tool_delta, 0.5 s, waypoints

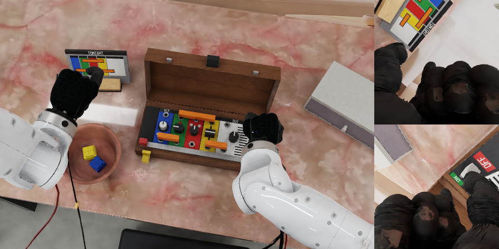R 187 865 334, 4 98 21, -18 21 -96, 31, tips 10 -123 200, 7 -169 198, 8 -122 129, 21 -120 123, 31 -118 111. L -244 770 425, 11 84 53, 17 -55 82, 39, tips -13 117 191, -13 172 194, -1 122 126, 9 123 120, 18 125 101. Camera 957, 0 93 38, 100 0 0

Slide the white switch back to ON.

R498491522499500500503t500500500i500500500r500500500 L500500500500500501499t499499500i499501500l500500500
